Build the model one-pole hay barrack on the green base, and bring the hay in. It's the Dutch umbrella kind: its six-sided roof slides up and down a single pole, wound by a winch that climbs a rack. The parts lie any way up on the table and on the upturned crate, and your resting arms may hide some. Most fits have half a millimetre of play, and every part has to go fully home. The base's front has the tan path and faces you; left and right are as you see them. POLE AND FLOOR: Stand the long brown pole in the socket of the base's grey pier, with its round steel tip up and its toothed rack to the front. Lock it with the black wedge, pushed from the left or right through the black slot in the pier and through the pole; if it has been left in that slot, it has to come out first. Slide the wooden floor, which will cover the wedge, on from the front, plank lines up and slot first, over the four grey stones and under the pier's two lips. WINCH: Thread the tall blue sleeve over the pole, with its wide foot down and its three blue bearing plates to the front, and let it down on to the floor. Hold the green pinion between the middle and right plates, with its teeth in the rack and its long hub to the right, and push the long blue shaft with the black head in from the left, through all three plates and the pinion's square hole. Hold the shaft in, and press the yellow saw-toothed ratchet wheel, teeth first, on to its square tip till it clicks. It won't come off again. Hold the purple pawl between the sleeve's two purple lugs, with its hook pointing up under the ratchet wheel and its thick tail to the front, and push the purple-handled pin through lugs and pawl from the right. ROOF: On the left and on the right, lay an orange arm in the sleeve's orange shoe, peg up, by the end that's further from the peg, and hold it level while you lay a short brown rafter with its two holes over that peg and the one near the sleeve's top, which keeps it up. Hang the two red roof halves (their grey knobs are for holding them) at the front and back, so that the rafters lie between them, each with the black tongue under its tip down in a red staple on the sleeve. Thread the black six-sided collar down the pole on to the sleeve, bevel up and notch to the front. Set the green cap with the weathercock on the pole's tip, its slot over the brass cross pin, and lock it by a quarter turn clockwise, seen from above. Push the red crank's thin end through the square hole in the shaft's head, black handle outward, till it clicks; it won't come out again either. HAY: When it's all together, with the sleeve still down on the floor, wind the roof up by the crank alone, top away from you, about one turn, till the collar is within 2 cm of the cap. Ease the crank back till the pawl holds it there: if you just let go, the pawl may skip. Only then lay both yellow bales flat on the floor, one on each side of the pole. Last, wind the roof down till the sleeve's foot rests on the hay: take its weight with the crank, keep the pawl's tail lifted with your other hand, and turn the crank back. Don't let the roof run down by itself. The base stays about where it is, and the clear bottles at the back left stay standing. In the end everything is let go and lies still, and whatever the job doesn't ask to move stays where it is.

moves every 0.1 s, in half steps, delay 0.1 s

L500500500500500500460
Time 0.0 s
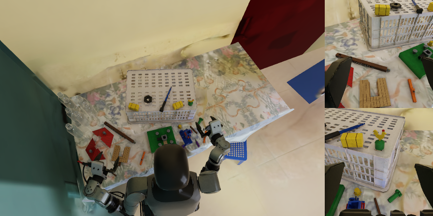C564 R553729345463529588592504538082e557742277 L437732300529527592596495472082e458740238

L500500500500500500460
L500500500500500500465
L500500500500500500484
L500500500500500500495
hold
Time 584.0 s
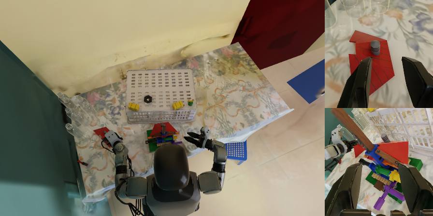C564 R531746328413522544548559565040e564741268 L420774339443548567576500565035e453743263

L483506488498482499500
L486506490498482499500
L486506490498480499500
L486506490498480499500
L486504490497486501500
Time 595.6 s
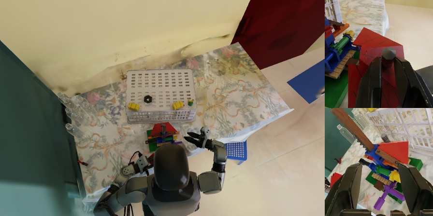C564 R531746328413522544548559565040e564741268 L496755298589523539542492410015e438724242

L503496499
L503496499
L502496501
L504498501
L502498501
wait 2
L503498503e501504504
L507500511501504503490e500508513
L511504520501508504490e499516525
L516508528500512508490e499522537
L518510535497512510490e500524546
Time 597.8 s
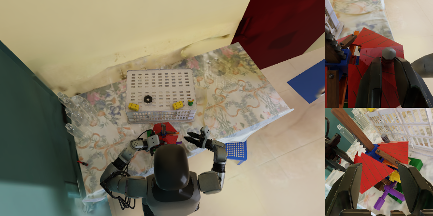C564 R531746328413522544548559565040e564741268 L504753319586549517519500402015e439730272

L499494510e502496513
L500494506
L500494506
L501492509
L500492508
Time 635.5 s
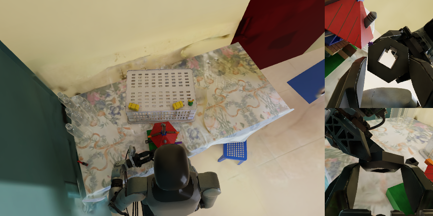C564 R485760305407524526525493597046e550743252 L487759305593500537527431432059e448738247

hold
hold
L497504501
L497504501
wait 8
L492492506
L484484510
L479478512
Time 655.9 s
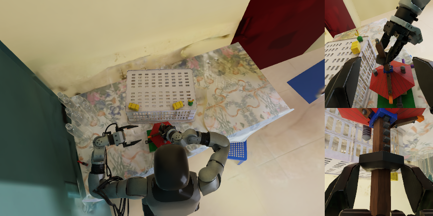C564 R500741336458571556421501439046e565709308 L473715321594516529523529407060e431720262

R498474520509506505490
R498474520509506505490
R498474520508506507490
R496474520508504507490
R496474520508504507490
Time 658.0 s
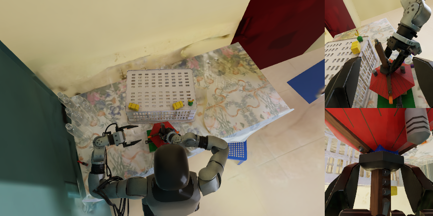C564 R500753336457571555422501438046e565716305 L473715321594516529523529407060e431720262

R495480522507504504490
R495480522507504504490
R496480520507504504490
R496480520507504504490
R495480522507504504490
R495480522507504504490
R496480520506504506490
R496480520506504506490
R495480522506504506490
R495480522507504504490
R495478522507504504490
R495476524506504506490
R495476524506504506519
R495476524508504507519
R497476524509504505515
R497474522509504505500
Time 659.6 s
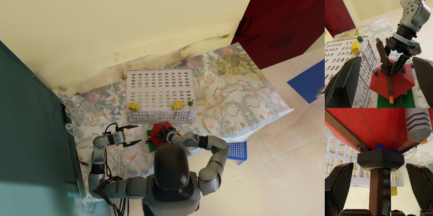C564 R500753337457571555422501438063e565716305 L473715321594516529523529407060e431720262

R497476522509504505500
R497476522509504505500
R497476522509504505500
R497476522509504505500
R497476522509504505500
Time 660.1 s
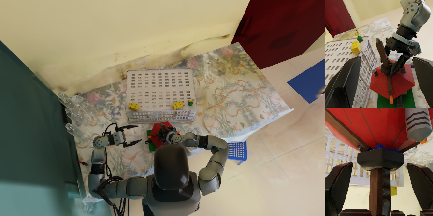C564 R500753337456571555422501438063e565715305 L473715321594516529523529407060e431720262

R498478520507504504500
R500484515506504502500
R501492509
R500494506
R499494504
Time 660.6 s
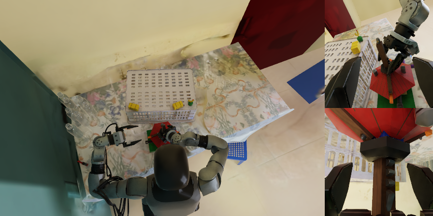C564 R500751339456569558421501438063e565715305 L473715321594516529523529407060e431720262

R499494504
R499496504
R499496504
R499496504
R499496504
R499494504
R499494504
R499496504
R499498504
R499498502
R499496502
R499496502
R502484501
R503470497
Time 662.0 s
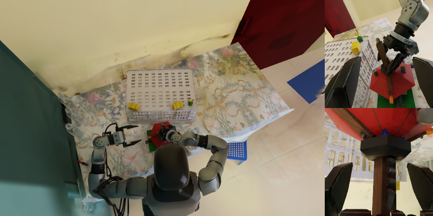C564 R500750339457568559421502439063e565714305 L473715321594516529523529407060e431720262

R509452484497500503500
R515444471
R529452454492502506500
R538464438489504509500
R530478451489504507500
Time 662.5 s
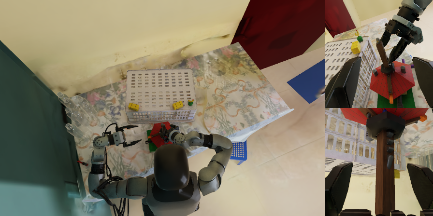C564 R505741333456569558419498441063e570710304 L473715321594516529523529407060e431720262

R540482471494510506500
R560486489495518503500
R568488496495522503500
R553488518499520504485
R550492543501520503485
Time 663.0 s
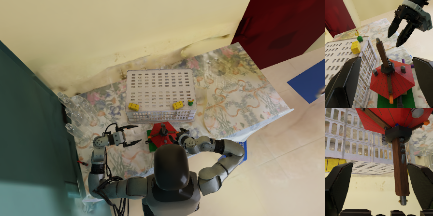C564 R517737331462569561413495451057e579706297 L473715321594516529523529407060e431720262

R551494558503520499491
R554498569503522497500
R551500572505520497500
R550498574507520498500
R554498575505520497500
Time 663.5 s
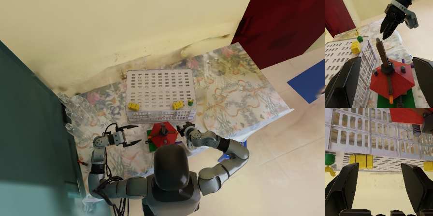C564 R527737344471568568407496464048e581703295 L473715321594516529523529407060e431720262

R554498575503518497500
R554502575503518497500
R550508570499518496500
R544512562497516497500
R540512554497514497500
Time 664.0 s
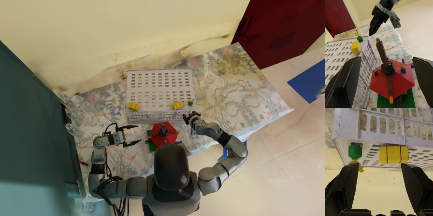C564 R536737360480567572403497475048e580703297 L473715321594516529523529407060e431720262

R535512542497512497500
R526508531499508497500
R520506525497506497500
R516506524497506497500
R514506521497506497500
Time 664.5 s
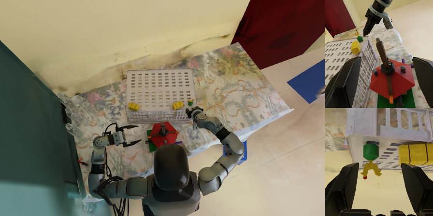C564 R539738367484568571402498481048e577703300 L473715321594516529523529407060e431720262

R515506519496506499500
R512504516
R511504518496504499500
R511504518
R510504514
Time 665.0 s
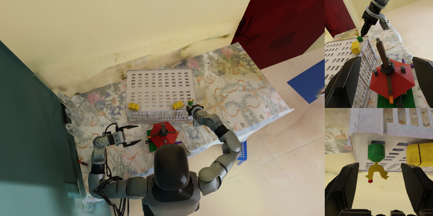C564 R541740371486570570402497483048e575703302 L473715321594516529523529407060e431720262

R509502505
R506500502
R504498501
R504498501
R504498501
R504498501
R504498501
R504498501
R504498501
R504498501
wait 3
R500502506500504500500e494502505
R498514520499508502500e482510511
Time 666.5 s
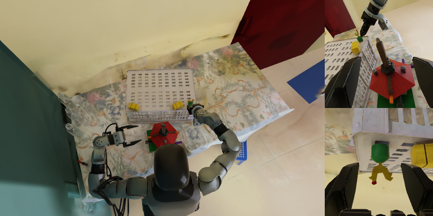C564 R542740372487570570401498484048e573703304 L473715321594516529523529407060e431720262

R493526536501514503500e468518522
R493536544501516503500e459522523
R496534541502516501500e460518521
R502526528503512499500e471512514
R504512514503506499500e487506507
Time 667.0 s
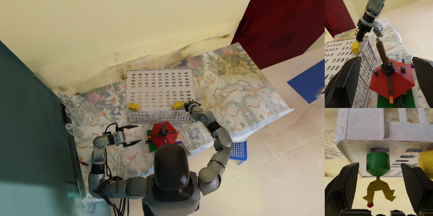C564 R540747379493570571400496494048e567706307 L473715321594516529523529407060e431720262

R500504506
R497500503
R496500501
R494500500
R494498500
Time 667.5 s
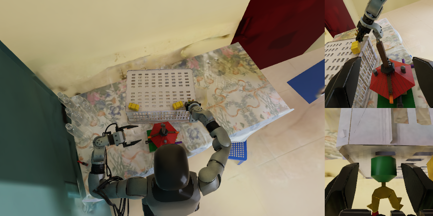C564 R541748379494570571400497495048e566707308 L473715321594516529523529407060e431720262

R494498500
R494498500
R494498500
R494498500
R494500500
R496500501
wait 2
R498500499500500500460
R498500499500500500460
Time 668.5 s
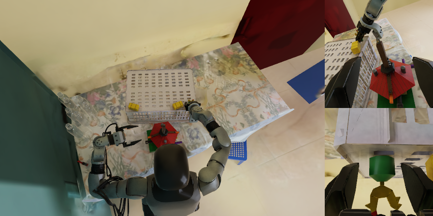C564 R540748379494570571400497495034e566707308 L473715321594516529523529407060e431720262

R498500499500500500467
R498500499500500500475
R498500499500500500475
R498500499500500500475
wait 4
R521472507e509482499
R566420510e527448494
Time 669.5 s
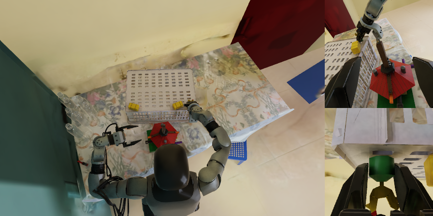C564 R541746380494569572400497494026e567705308 L473715321594516529523529407060e431720262

R582402505e533436489
R556440496e522460490
R513488491494498505490
R501504496
hold
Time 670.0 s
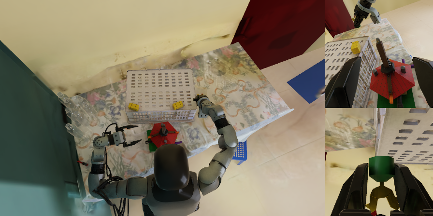C564 R551734381494569572400498494026e570698307 L473715321594516529523529407060e431720262

R504500499
R504500499
R504500499
hold
hold
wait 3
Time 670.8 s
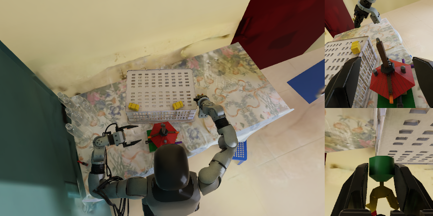C564 R551734381494570572400498494026e570698307 L473715321594516529523529407060e431720262

R496498501e500500500
R482492503504492501490e497496501
R463482505508482502490e497492503
R441472509512472502490e492486504
R422464507516464501490e489482507
R410462501517454499490e487478507
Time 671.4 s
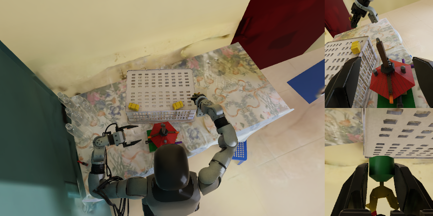C564 R542728382481565574402495480026e569696307 L473715321594516529523529407060e431720262

R394462490517444499490e486476506
R389462480518438497490e483474507
R383466464516434497490e484472505
R384472449514428494490e482470505
R389480432511426491490e482468503
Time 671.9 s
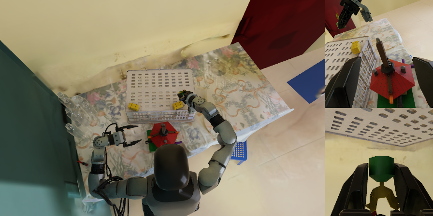C564 R517718377447555564422499437026e566689309 L473715321594516529523529407060e431720262

R401490419509424486490e482466503
R415500409503424482490e481466500
R434508402500426479490e482468498
R454518400497430476490e484468497
R472522401495434475490e487470496
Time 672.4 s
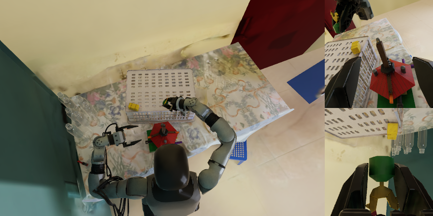C564 R498715357425560528470507405026e562681308 L473715321594516529523529407060e431720262

R487526408493440475490e487472496
R501528416491446474490e489476495
R510526428491454476490e489480495
R516522442492464479490e493484496
R515518459495474484490e495488496
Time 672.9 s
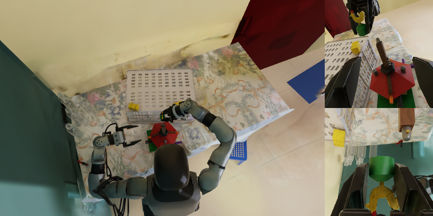C564 R497718339431573495510502401026e560676307 L473715321594516529523529407060e431720262

R512514474497484489490e496492499
R507510490500492494490e496496499
R505508497
R503504503
R501504503
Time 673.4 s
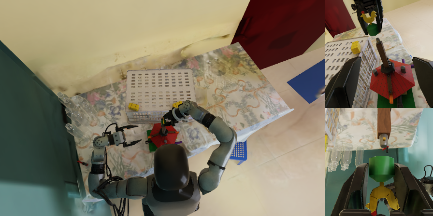C564 R499719335435575488517500402026e559674307 L473715321594516529523529407060e431720262

R503502505
R503504505
R503504505
R503502505
R503502505
R503504505
R503504505
R503504505
R503504505
R503504505
R501502504
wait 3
